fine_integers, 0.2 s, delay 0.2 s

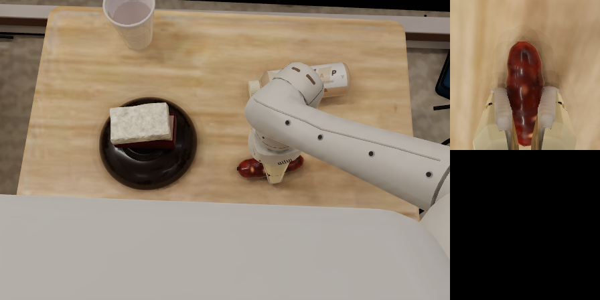R 498 -117 18, 0 0 -100, -98 -17 0, 43. Camera 146 -39 1074, 34 1 -94, 3 -100 0
49776,-11685,1821,24046,-20200,44,4343

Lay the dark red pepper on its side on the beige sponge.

49784,-11639,2438,24050,-20189,18,0
